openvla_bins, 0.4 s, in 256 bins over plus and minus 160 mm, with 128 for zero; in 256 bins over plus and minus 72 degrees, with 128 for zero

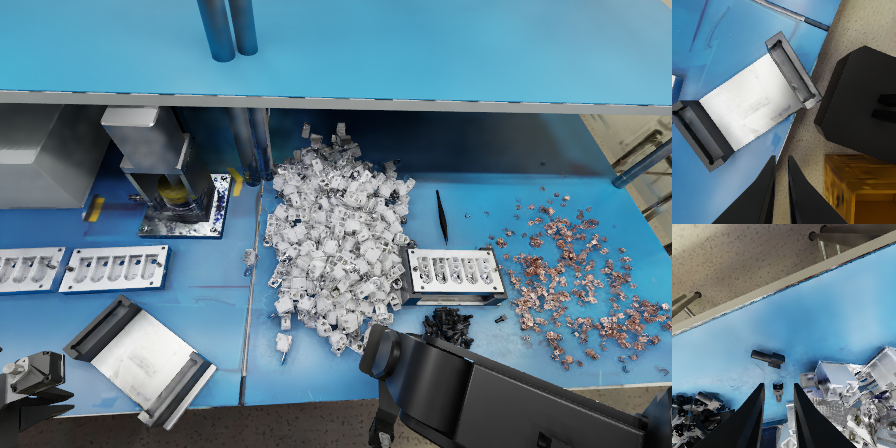R 86 209 497, -2 31 95, -93 -35 9, 22. L -306 199 343, 24 37 90, 41 80 -44, 9. Camera 553, 8 -50 -86

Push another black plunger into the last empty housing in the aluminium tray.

128 127 128 128 128 128 54 128 128 128 128 128 128 23
